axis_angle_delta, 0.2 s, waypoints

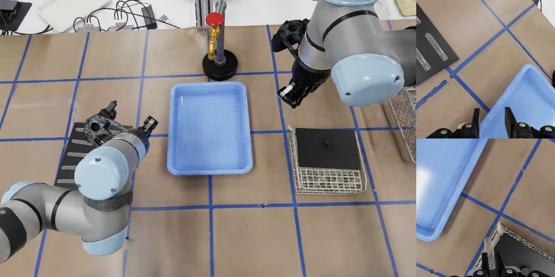R 522 -219 238, 0 0 -100, 49 -87 0, 10. L 487 167 160, 61 1 -79, 60 -66 45, 31. Camera 176 -17 806, 41 2 -91, -2 -100 -3

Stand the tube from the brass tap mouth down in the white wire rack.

right position: -6.0 -6.5 -0.6; rotation: 0.00 0.00 1.00 24.6; gripper: 0.0
left position: -3.1 7.2 -2.6; rotation: -0.34 0.71 0.61 25.8; gripper: 3.0
